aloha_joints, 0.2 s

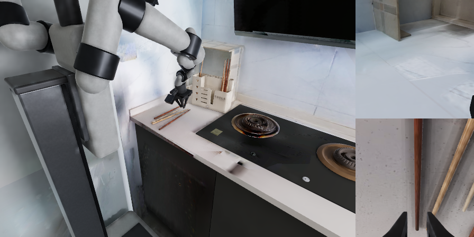R joints -63 5 -79 -59 -53 -37 -50, 478 39 56, 16 1 -99, -12 99 -1, 15. L joints -162 47 -126 -112 59 24 -20, 401 156 502, 79 2 -61, -61 1 -79, 89. Camera -265 -654 557, 62 61 -49, 70 -72 -1
[-2.819, 0.816, -2.202, -1.958, 1.036, 0.420, -0.356, 0.99, -1.093, 0.087, -1.374, -1.022, -0.922, -0.652, -0.877, 0.16]

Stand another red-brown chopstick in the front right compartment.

[-2.819, 0.816, -2.202, -1.958, 1.036, 0.420, -0.356, 0.99, -1.054, 0.070, -1.389, -1.007, -0.962, -0.628, -0.859, 0.17]
